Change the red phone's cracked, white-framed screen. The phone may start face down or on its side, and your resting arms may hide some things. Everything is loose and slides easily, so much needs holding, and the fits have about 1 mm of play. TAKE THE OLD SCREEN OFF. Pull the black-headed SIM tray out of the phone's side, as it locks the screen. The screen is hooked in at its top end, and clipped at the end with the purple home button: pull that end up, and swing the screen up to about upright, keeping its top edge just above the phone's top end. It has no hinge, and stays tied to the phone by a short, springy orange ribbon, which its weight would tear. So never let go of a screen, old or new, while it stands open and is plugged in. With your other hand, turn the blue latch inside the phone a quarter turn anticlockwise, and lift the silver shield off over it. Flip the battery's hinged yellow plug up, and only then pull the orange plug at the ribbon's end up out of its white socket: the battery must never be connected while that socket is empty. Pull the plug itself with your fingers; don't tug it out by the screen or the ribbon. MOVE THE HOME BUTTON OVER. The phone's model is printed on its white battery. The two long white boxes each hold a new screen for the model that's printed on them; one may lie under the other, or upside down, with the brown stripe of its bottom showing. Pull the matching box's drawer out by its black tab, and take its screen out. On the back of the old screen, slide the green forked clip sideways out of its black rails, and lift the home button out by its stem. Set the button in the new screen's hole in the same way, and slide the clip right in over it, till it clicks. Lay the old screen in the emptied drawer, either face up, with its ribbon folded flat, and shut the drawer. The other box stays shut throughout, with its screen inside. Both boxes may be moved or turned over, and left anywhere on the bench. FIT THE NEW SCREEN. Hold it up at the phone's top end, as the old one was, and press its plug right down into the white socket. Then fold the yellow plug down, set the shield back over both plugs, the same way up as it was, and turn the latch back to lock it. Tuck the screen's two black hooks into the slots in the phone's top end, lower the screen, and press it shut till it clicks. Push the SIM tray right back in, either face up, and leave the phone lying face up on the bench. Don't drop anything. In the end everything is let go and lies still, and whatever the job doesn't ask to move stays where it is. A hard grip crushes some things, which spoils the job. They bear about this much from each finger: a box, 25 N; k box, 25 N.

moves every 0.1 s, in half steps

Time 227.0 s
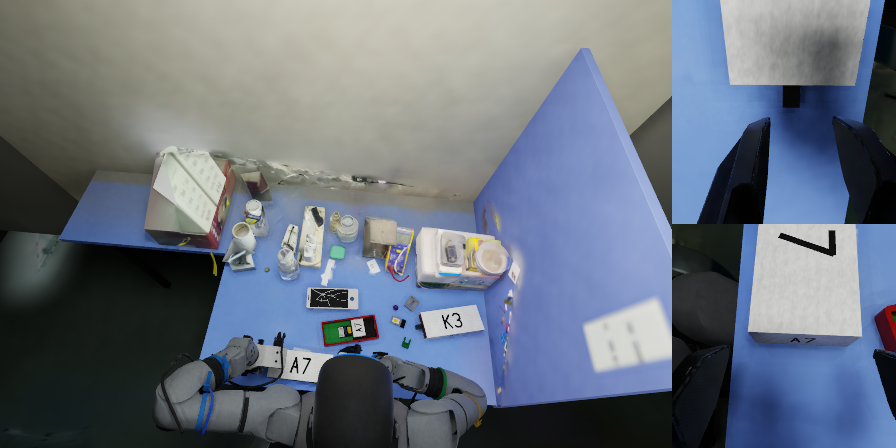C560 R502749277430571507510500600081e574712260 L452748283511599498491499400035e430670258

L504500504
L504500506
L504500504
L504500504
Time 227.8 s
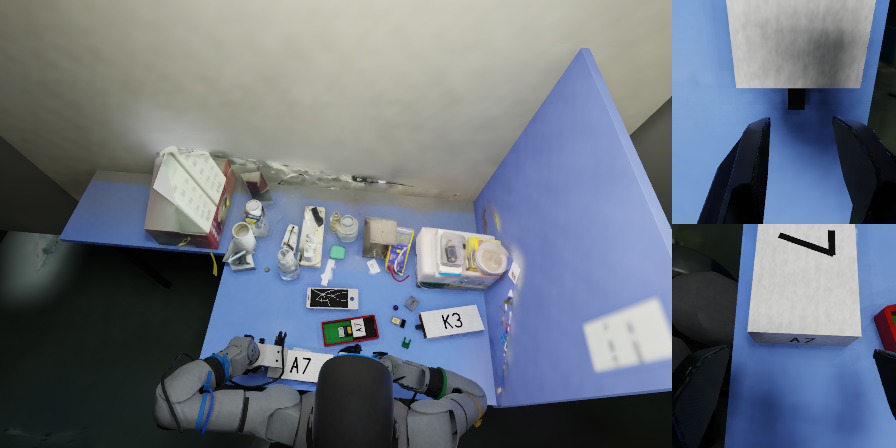C560 R502749277430572507510500600081e574712260 L453748284511599499490500400035e430670259

hold
R492506502 L500510500
R484512505500502500500 L500518500
R480516505 L500522500
R484516505 L496522500
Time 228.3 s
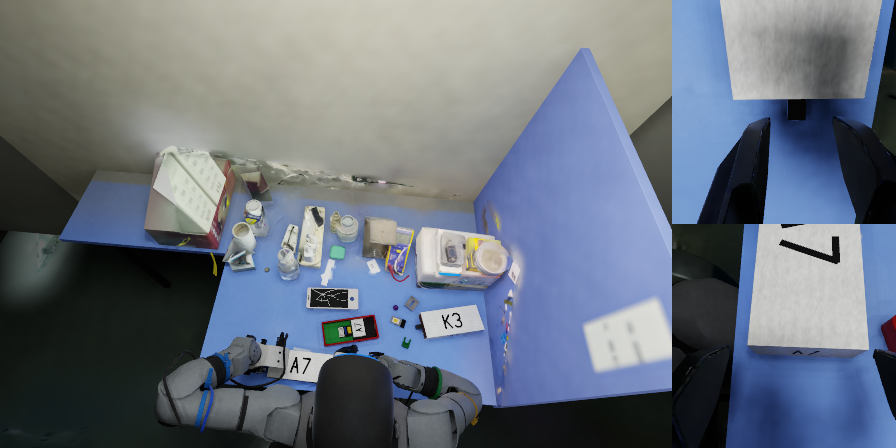C560 R499751277430571506510502599081e572714261 L454751284512599498489499401035e430672260

R490514506 L496516500
R492512506 L496516500
R490510506 L496516498500500502500
R488508505 L498518498
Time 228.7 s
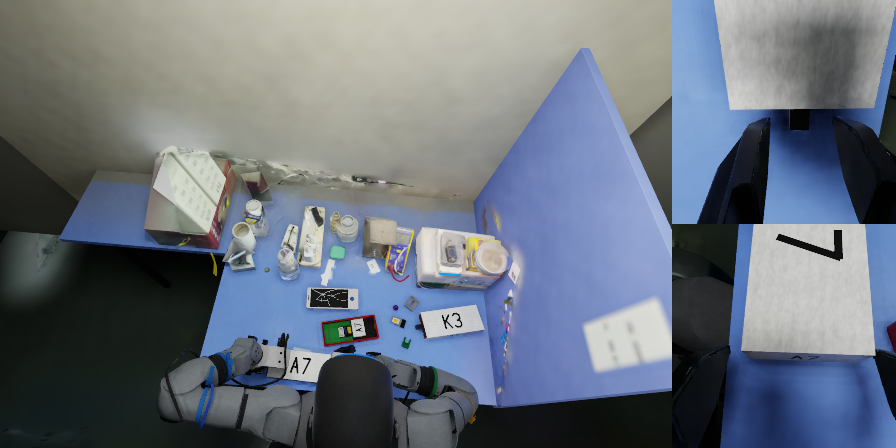C560 R498753278431572506511502599081e570715261 L454754284511599498489499401035e430674261

R488508507504502502500 L496516498
R490508504 L496514500
R490506504 L496514498
R492508502 L498512498
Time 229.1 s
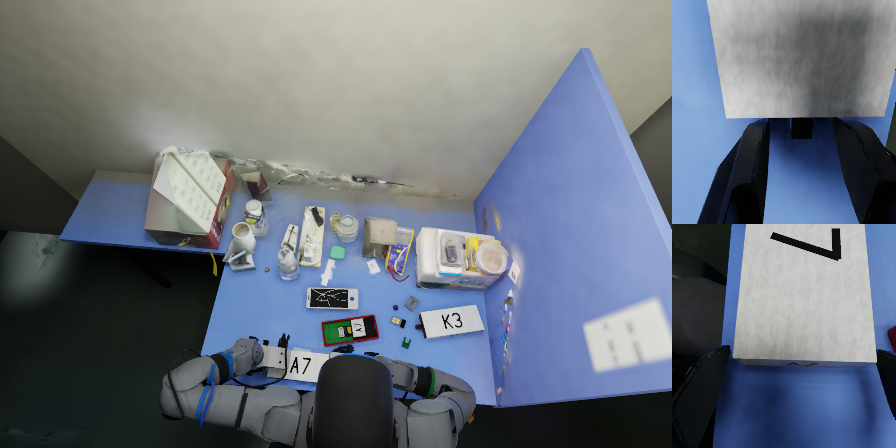C560 R497754278431572507511501599081e569716262 L454756284511599498489499401035e429676262

R492504502 L498508498
R494504502 L496504498
R492504502 L496504498
R492504502 L498502498
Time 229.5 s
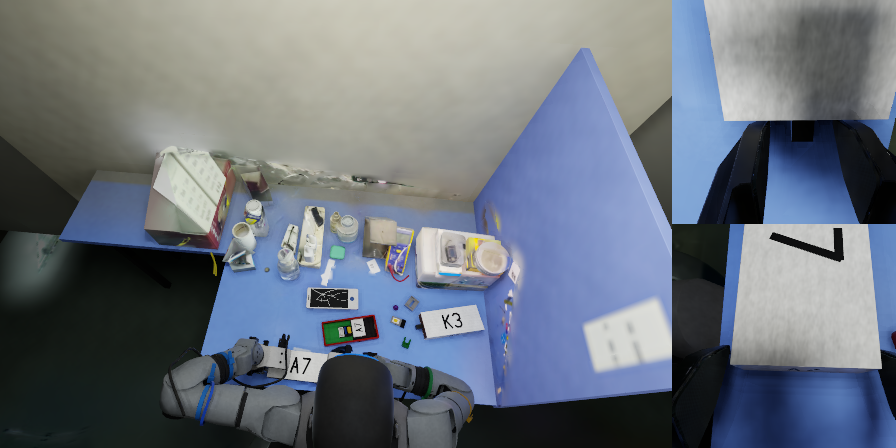C560 R496755278431572507512501599081e568716262 L454757284511599498489499401035e429677263

R492504502
R492504502
R490504502
R490504502
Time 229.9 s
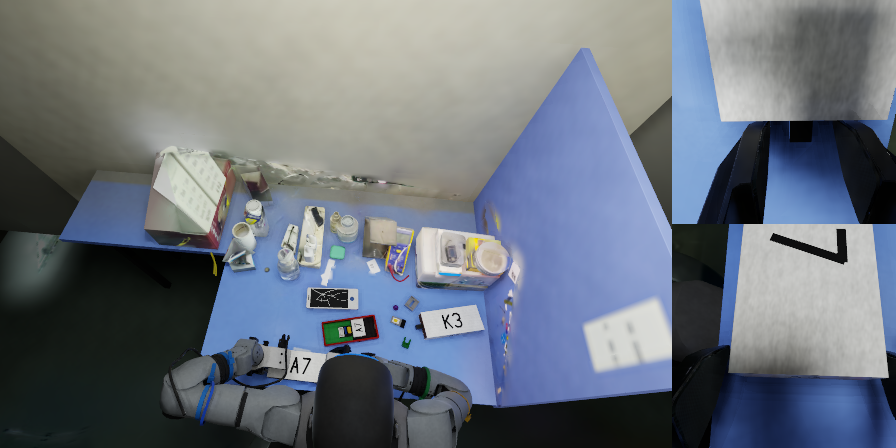C560 R495756278431572507512501599081e567717262 L453757284511599498489499401035e429677263

R492504502
R492504504
R492504504
R492504502
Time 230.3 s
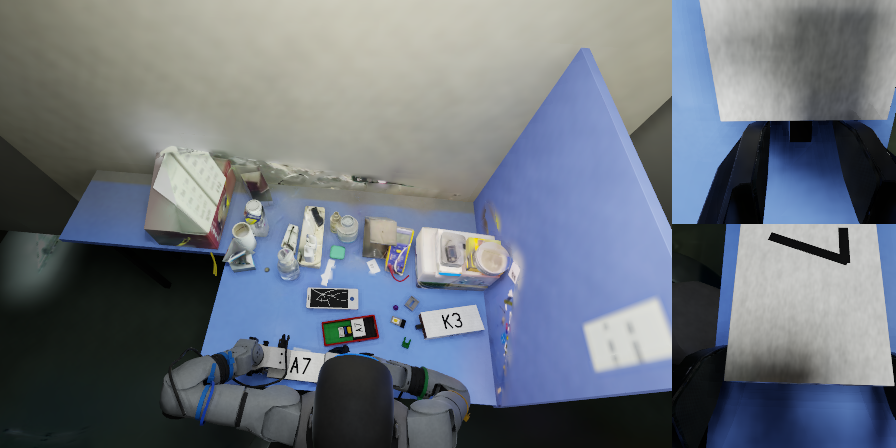C560 R494758278431572507512501599081e566718262 L453757284511599498489499401035e429677263

R494502502
R494498502
R496498502
R496498502
